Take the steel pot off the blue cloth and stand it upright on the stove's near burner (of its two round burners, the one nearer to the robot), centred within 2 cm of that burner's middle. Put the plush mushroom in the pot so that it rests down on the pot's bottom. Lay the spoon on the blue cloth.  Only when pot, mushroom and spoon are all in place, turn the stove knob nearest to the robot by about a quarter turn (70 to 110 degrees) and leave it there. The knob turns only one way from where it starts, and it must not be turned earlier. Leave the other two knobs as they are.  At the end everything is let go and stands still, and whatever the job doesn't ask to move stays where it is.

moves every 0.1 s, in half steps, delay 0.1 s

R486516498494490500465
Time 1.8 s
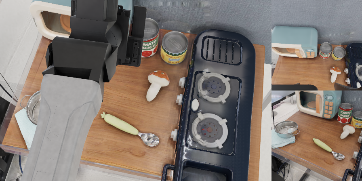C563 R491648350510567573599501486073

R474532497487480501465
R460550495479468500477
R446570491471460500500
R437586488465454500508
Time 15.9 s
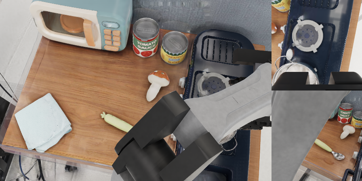C563 R555689324488594533599514497007

R500514500
R500508500
hold
hold
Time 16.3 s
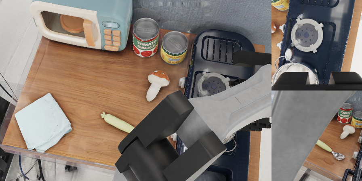C563 R555691324486593533599515497007

hold
R500502500501500502526
R500502500499500502526
R500502500499500502523
hold
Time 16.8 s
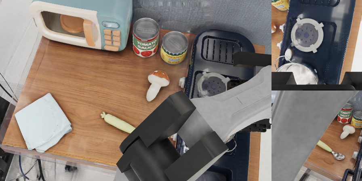C563 R555692324485593533599517498032

R501492502
R501492502
R502492501
R502492501
R501470502
R500450500
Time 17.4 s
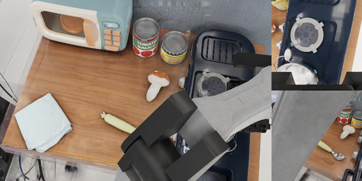C563 R555692324485593533599517498032

R495422503
R487406502
R458422515500508500516
R430448526499518498516
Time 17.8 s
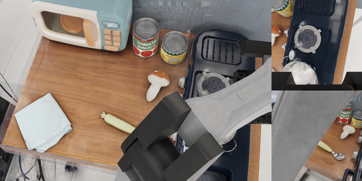C563 R558681326487593535599514498036

R405470535499524498509
R427480531499520496500
R445484539501524490500
R453490541502528486500
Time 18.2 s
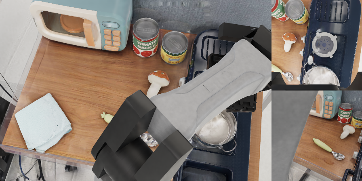C563 R544676331488593535598516492049

R442496544502532486500
R449492540502526486500
R452494545504528485500
R454500543505534483500
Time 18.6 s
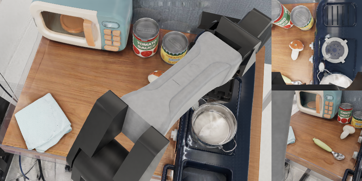C563 R534677337494593535598513483049

R444508544505538483500
R454506537504532485500
R459512540506532485500
R469518537506532485500
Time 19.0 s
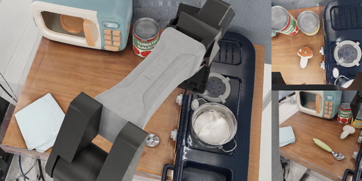C563 R523679344503593536595508471049

R470524533506530485500
R468520531506526487500
R478512525508522488500
R488506521508520488500
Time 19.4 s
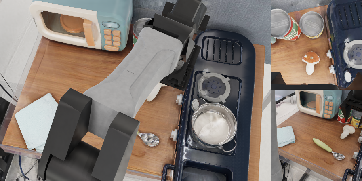C563 R518684348509593534593505463049

R491506516507518490500
R490506514507514490500
R488508511505512491500
R490508507504510493500
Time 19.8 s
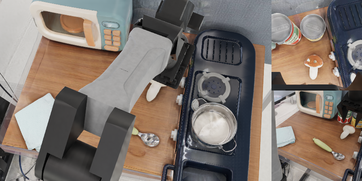C563 R515686350514593535590503457049

R491506508504510493500
R491508508504510493500
R492508506504508493500
R493506502502506494500
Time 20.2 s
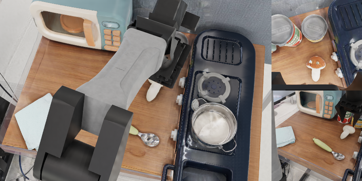C563 R514687351516592536589502454049

R498504501502504494500
R500502500502504494500
R498502499502504494500
R499502498
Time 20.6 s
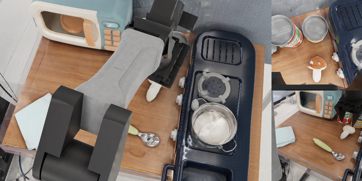C563 R514687352517592536589502454049

hold
R501496498
R502492501
R501490502
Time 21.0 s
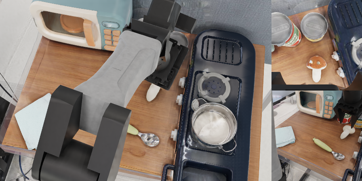C563 R513689351519592535588500452049

R499494502
hold
hold
hold
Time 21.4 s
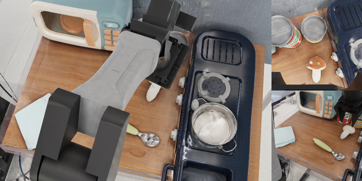C563 R514687352520591536588500452049

R499518502
R499534502
R501552504
R500560506
R501560511
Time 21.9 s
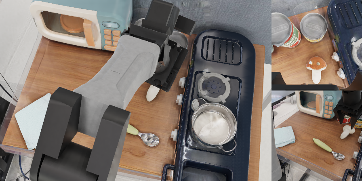C563 R513691351520591537588500452049

R502548509
R502544507
R502540507
R503542505
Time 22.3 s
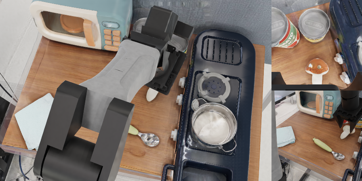C563 R514695352520590538588500452049

R501544502
R500542500495500503500
R500540500
R499540498
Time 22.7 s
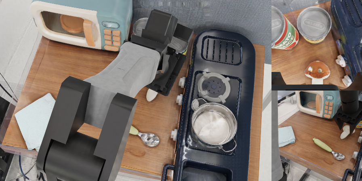C563 R514699353521590538588500452049

R499536498
R499532496495500503500
R499526498495500503500
R499524498495500503500
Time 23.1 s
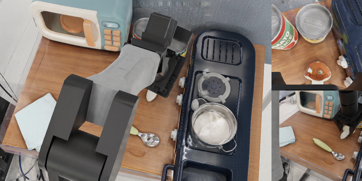C563 R514701353521590538588500452049

R499524496495500503500
R497524495495500505500
R498520493495500503500
R497512495
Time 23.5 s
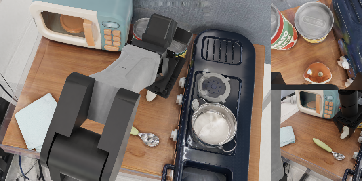C563 R514703353520591537588500452049

R499504498
hold
hold
R499500502499500502467
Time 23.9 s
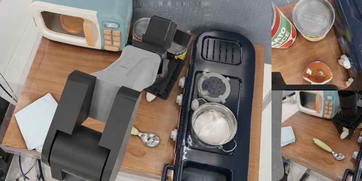C563 R514704353520591536588500452049

R502500501499500502467
R502500501500500500480
R501496502
R501496502
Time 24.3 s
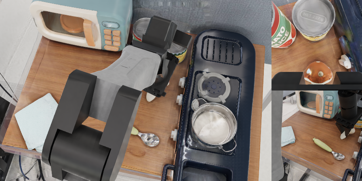C563 R514704353520591536588500452015

R502496501
R502496501
R501496502
R501476502
R501454502
R501414502500496500500
R500382500500490500500
R502370492500478500500
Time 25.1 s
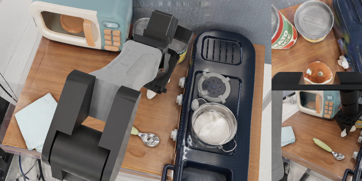C563 R514699354519592535588500453015

R501374482498466501500
R518410453491460502500
R535440429486458504500
R535464422484462504500
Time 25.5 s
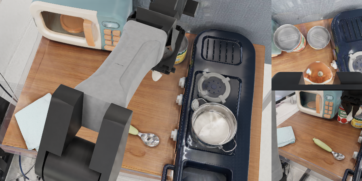C563 R517682355515591540593500464015

R538472424489464503500
R541472430496464501500
R546470434500464500500
R553472430500464500500
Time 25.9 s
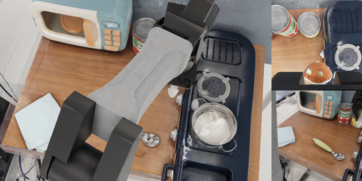C563 R525680343508593535597500477015

R553478430498462499500
R550480433498460499500
R546478440500460500500
R539482451500464500500
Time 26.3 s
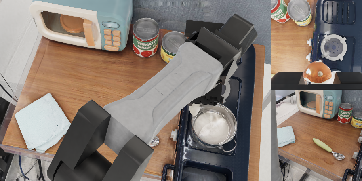C563 R537679331503594534600500491015

R530486459500468500500
R522494467499472502500
R516498471499476504500
R510500480499480504500
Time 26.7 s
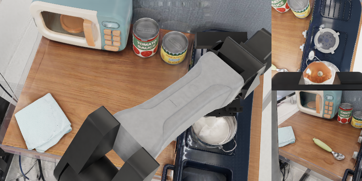C563 R542677326500594534600500501015

R508502486499484502500
R505504489499486502500
R507506490499488502500
R510508486499490502500
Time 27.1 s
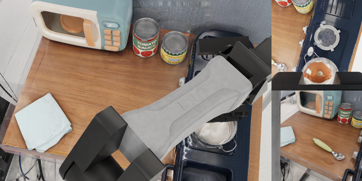C563 R543678324497594533600500507015

R510508486499492502500
R508506488501492502500
R502504492501492502500
R499504496501494502500
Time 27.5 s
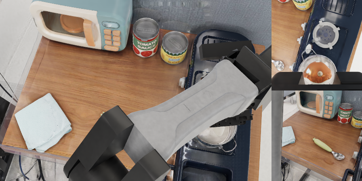C563 R545679322497594533600500509015

R497504497
R497504497
R497504497
R497504497
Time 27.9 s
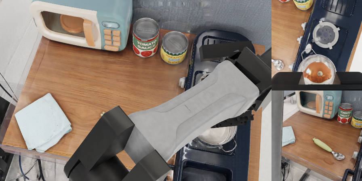C563 R545679322497594533599500510015

R497504497
R497502497
R497502497
R497502497
